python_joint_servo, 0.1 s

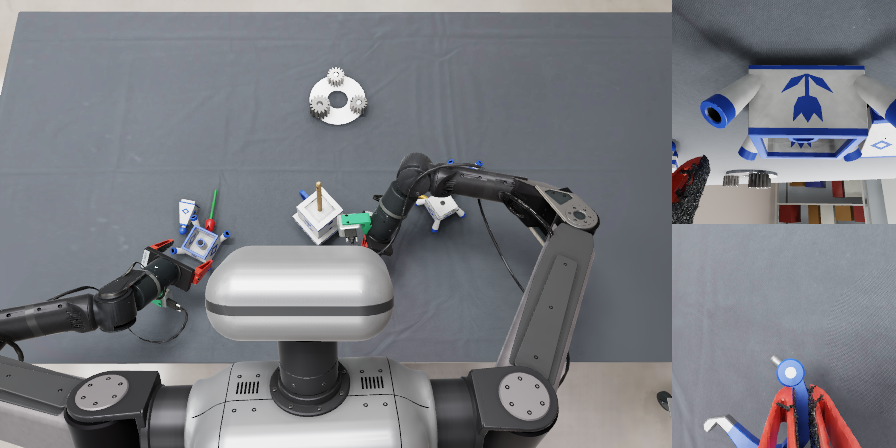R joints 18 147 -73 13 -69 -22, 301 -99 70, -46 41 -79, 88 8 -47, 7. L joints 6 107 -35 86 54 113, 320 268 73, 60 -31 -74, 47 88 1, 89. Camera 30 -19 1142, 31 -2 -95, -3 -100 1
right.servo_j([0.315, 2.558, -1.276, 0.235, -1.212, -0.385])
right.gripper.move(0.007)
left.servo_j([0.096, 1.870, -0.611, 1.509, 0.947, 1.965])
left.gripper.move(0.089)

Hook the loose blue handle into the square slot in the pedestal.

right.servo_j([0.323, 2.555, -1.298, 0.262, -1.226, -0.254])
right.gripper.move(0.000)
left.gripper.move(0.087)
